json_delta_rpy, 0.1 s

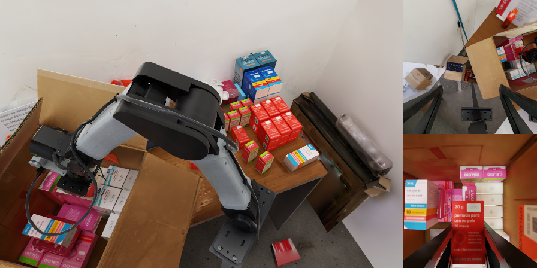R 418 -76 202, 43 18 -88, 34 -94 -3, 42. L 268 277 491, 45 1 -89, 3 -100 0, 98. Camera -21 -11 831, 32 -49 -81, -84 -54 -1

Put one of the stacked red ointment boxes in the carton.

{"right": {"position": {"x": 0.8, "y": 0.6, "z": -8.7}, "rotation": {"roll": 0.0, "pitch": 0.4, "yaw": -0.1}, "grip": 0.38}}
